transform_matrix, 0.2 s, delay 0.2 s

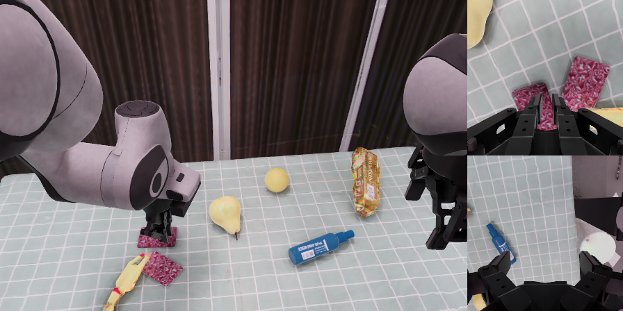R 324 -248 294, -1 2 -100, -100 3 1, 85. L 485 179 56, 2 -1 -100, -96 29 -2, 14. Camera -32 27 718, 76 0 -65, 0 -100 0
right matrix: -0.032 -0.999 -0.012 0.324 -0.999 0.031 0.024 -0.248 -0.024 0.013 -1.000 0.294; gripper: 0.085
left matrix: -0.288 -0.957 0.021 0.485 -0.958 0.288 -0.008 0.179 0.002 -0.022 -1.000 0.056; gripper: 0.014

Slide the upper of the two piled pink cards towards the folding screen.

left matrix: -0.112 -0.994 -0.009 0.513 -0.994 0.112 0.000 0.200 0.001 0.009 -1.000 0.044
